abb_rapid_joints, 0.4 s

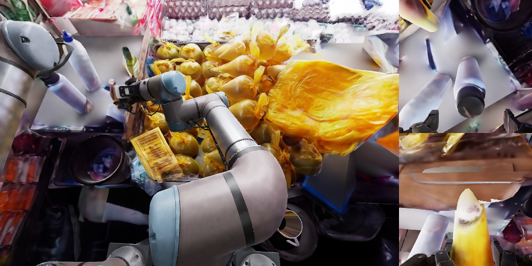R joints 108 -51 86 -164 -39 -49, 627 316 211, 13 87 -48, -99 11 -9, 54. L joints 93 -80 77 -102 -72 -45, 620 495 388, 24 32 -91, -78 63 1, 88. Camera 227 -56 821, 38 5 -92, 4 -100 -4
T_ROB_R: MoveAbsJ [108.1,-51.3,85.6,-163.5,-38.8,-48.7], vmax, fine, tool0;
T_ROB_R: g_MoveTo 53.9;
T_ROB_L: MoveAbsJ [92.8,-79.9,77.0,-102.4,-72.1,-45.3], vmax, fine, tool0;
T_ROB_L: g_MoveTo 87.6;

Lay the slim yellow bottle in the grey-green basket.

T_ROB_R: MoveAbsJ [108.1,-53.2,84.7,-161.0,-38.8,-48.6], vmax, fine, tool0;
T_ROB_R: g_MoveTo 13.6;
